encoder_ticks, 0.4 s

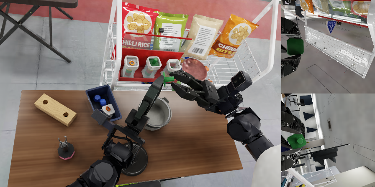R joints -7 -34 20 -94 -53 -3 61, 432 -67 270, 23 93 29, 96 -18 -20, 37. L joints -15 35 -65 -107 127 -19 -41, 437 -34 261, 72 -52 45, -28 39 88, 40. Camera 157 204 747, 42 -29 -86, -15 -96 25
1968,1659,2273,978,1449,2011,2742,37,1878,2441,1310,830,3490,1827,1578,40

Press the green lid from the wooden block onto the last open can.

1963,1664,2279,972,1452,2017,2733,36,1878,2441,1310,830,3490,1827,1578,20
